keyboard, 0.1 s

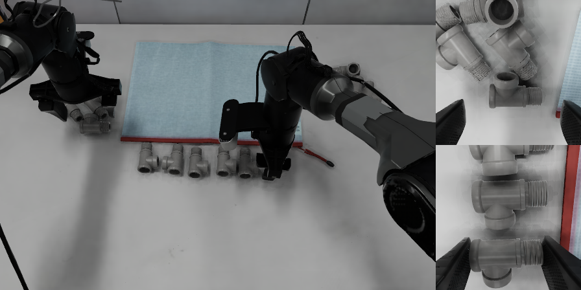R 89 670 316, -4 99 -13, 10 14 99, 54. L -234 644 401, -1 100 0, 100 1 8, 78. Camera 703, 0 89 46, 100 0 0

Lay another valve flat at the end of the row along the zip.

R> f1 x41 L> f9
